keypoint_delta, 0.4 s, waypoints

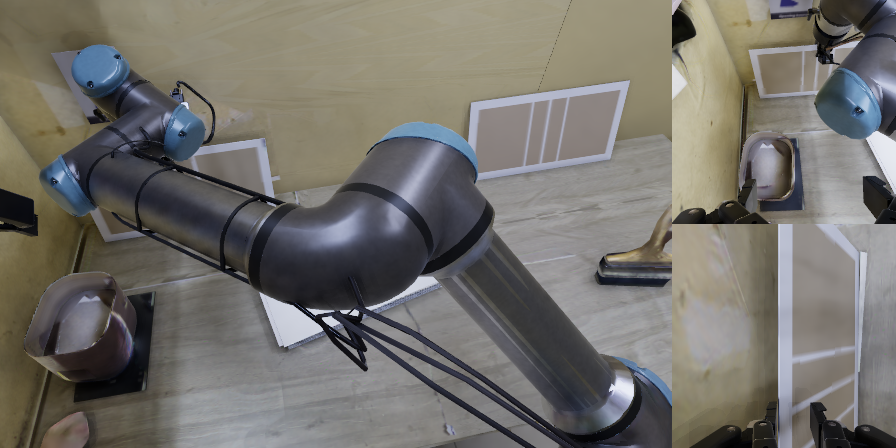R -369 588 707, -9 89 44, 17 45 -88, 31. L -388 358 306, -7 87 48, 99 -1 16, 88. Camera 787, -2 75 66, 100 3 0

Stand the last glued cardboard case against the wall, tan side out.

R504465488499497508502505492
